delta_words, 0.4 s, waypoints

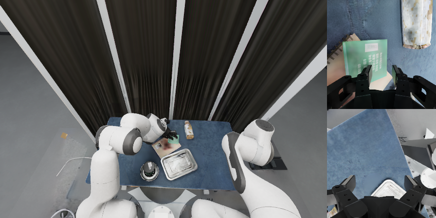R 414 804 324, 0 100 1, -47 1 -88, 85. L 102 1081 588, 62 78 -8, 77 -63 -9, 35. Camera 1133, 1 77 64, 100 -1 0

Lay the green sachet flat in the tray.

R right 0 L left 12 down 8 tipaway 1 open 1
